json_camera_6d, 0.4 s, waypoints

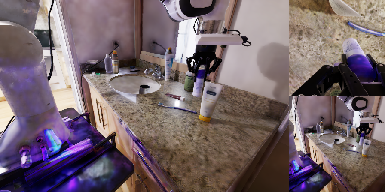R 239 -74 548, 1 90 44, -99 -4 10, 37. Camera 325, 2 -89 -45
{"arm": {"position": [0.239, -0.074, 0.548], "rotation": [-0.110, 0.439, -0.891, -0.994, -0.044, 0.101], "gripper": 0.037}}

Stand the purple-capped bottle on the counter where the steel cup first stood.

{"arm": {"position": [0.306, -0.044, 0.586], "rotation": [-0.107, 0.446, -0.889, -0.994, -0.061, 0.089], "gripper": 0.000}}
